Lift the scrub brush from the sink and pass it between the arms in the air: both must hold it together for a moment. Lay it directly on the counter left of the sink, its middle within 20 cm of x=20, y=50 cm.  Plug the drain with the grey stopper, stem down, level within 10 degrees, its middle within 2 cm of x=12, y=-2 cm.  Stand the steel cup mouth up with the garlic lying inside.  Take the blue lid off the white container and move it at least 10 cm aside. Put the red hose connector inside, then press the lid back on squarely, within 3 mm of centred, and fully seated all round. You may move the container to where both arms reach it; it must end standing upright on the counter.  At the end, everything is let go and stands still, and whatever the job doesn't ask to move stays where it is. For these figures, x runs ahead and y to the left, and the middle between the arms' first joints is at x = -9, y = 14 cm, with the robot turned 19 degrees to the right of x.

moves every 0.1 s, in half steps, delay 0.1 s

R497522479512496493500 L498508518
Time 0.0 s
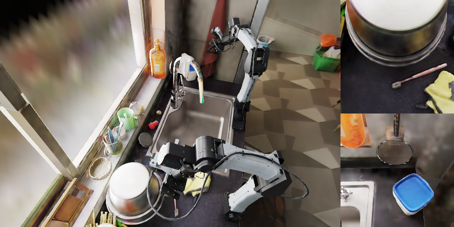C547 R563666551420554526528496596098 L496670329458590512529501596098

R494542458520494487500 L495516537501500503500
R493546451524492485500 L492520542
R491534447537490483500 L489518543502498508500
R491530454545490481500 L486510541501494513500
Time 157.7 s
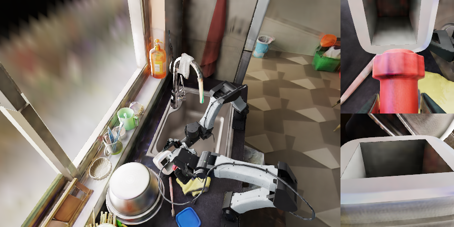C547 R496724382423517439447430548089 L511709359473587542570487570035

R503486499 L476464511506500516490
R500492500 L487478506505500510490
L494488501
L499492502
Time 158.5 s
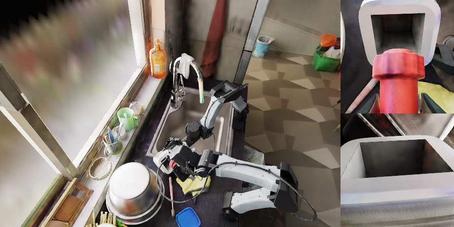C547 R497722382422515439448430549089 L508705360467584544570490570035

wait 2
L496514507
L489526514
L485538519
L484552521
L485558519494498494490
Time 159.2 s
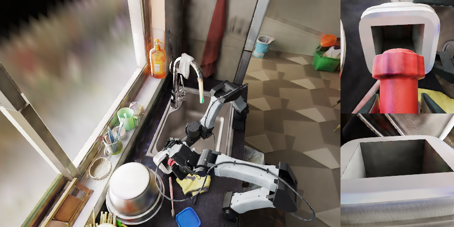C547 R497722382422515439448430549089 L505707364467582546571490569035

L484552518496498495490
L484548518496498495490
L485548516498496496490
L488550516496496495490
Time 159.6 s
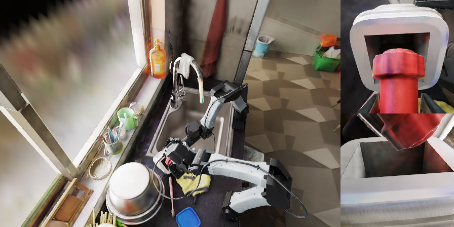C547 R497722382422515439448430549089 L503711367467582546571490569035

L490548512496498495490
L492542509495498497490
L493540507495498497490
L496540507496498495490
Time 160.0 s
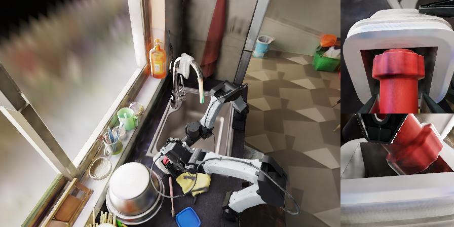C547 R497722382422515439448430549089 L500714369466582545571491570035

L497540505496498495490
L497538505496498495490
L497534505
L500532504
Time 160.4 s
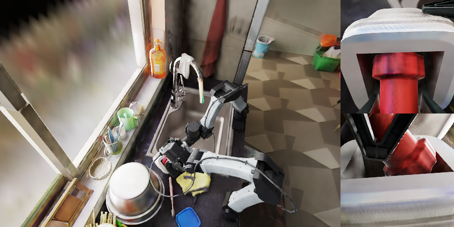C547 R496722382422515440449430549089 L499716370467583545571491570035

R501504498 L502528501
R501502498 L504526498
L504524498
R501504498 L504524498
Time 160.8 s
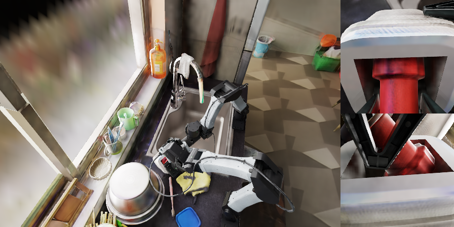C547 R496722382422514439449430549089 L499717371466583545571491570035

R503504499 L505522496
L505518496
L505510496
L504504498
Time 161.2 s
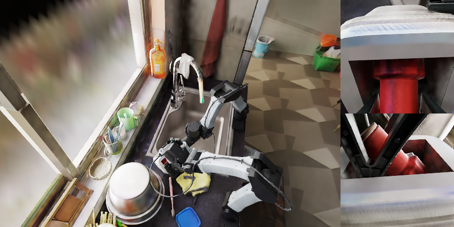C547 R497722382422515439448430549089 L499719371467584544570491570035

L503502499
L503502499
L503502499
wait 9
L501502498500500500514
L501502498500500500507
L501500498500500500506
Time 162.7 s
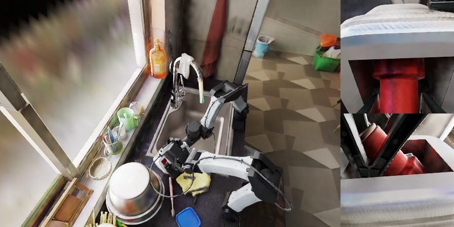C547 R497722382422515439448430549089 L500720371468584544571490570043

hold
hold
hold
hold
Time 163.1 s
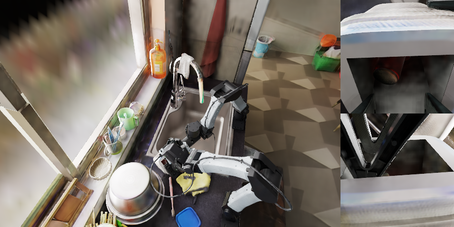C547 R497722382422515439448430549089 L500720370468584543570490570042

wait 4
L505492496
L507486493
L510482488
L511476486
R498498499498500496490 L512476484
R498500499493498493490 L512476484
